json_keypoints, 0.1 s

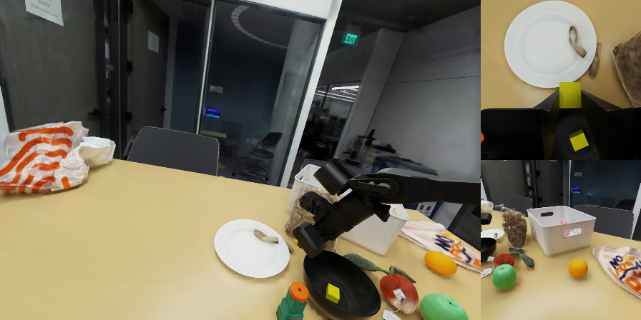R 380 292 109, 35 26 -90, 58 -82 -1, 22. Camera 7 562 431, 93 -16 -32, -11 -98 19
{"arm": {"points": [338.0, 260.4, 217.1, 367.9, 309.3, 109.5, 392.4, 274.7, 109.0]}}

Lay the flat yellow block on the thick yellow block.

{"arm": {"points": [300.3, 203.7, 220.9, 327.5, 251.6, 113.8, 342.4, 238.3, 113.5]}}
